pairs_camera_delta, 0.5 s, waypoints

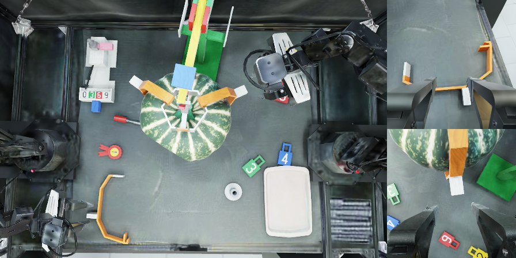R 158 -106 612, -48 22 85, -31 -95 7, 46. L -308 248 743, 66 14 74, -15 99 -5, 42. Camera 853, 0 -9 -100

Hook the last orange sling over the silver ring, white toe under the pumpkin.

R: position x=+0 y=+0 z=+0 rotation rx=+0.0 ry=+0.0 rz=-0.1 grip=+1 | L: position x=-39 y=+26 z=+30 rotation rx=-1.5 ry=-7.4 rz=-4.1 grip=+1
